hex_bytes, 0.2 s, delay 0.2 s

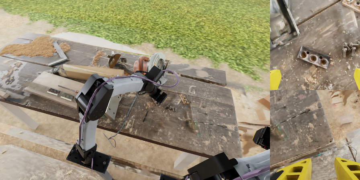R 466 511 180, 26 87 41, 84 1 -55, 29. L 125 665 519, 40 83 39, 69 1 -72, 94. Camera 777, 0 78 63, 100 0 0

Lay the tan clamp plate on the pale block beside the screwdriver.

800800800800800800B0586589B94773382A8E8000
